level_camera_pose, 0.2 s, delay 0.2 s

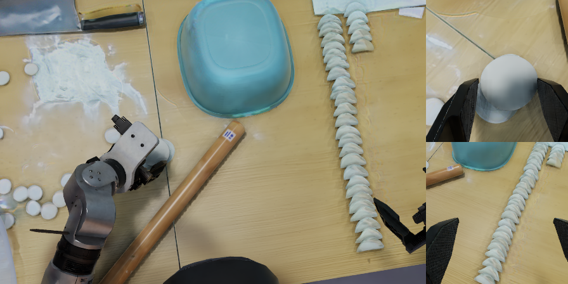R 268 784 120, -44 57 69, 86 5 50, 82. L -102 934 206, 44 76 47, 73 0 -69, 51. Camera 967, 0 97 23, 100 0 0
R567696280456557569586505550082 L474733301544576547573500431051

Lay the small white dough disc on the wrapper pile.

L476737303543577547573501431040
